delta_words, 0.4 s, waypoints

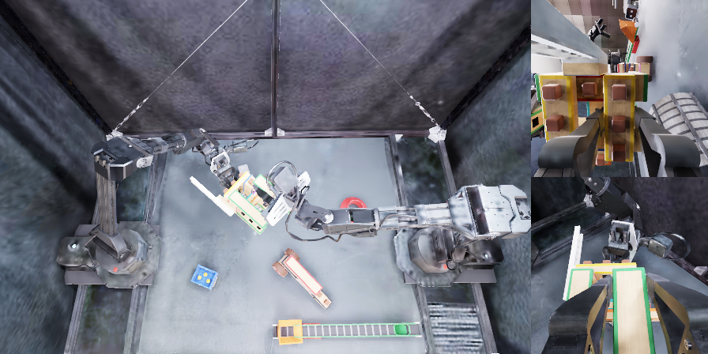R -26 781 326, -70 37 61, 64 -3 77, 31. L -103 923 351, 59 12 -80, -8 99 9, 31. Camera 1056, -2 92 40, 100 2 0

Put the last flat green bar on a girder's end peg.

R left 24 down 8 away 17 tipaway 1 cw 2 close 31 L up 8 near 1 tipaway 1 tipright 1 close 31
